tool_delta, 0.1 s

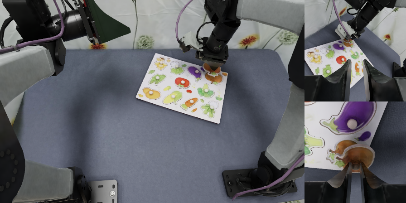R 240 513 435, -10 99 5, 12 -4 99, 13. L -61 313 379, 90 0 44, 37 -54 -75, 18. Camera 565, 3 88 48, 100 -4 0

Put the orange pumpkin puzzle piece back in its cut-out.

R488481514512497500487 L500500500500500500501
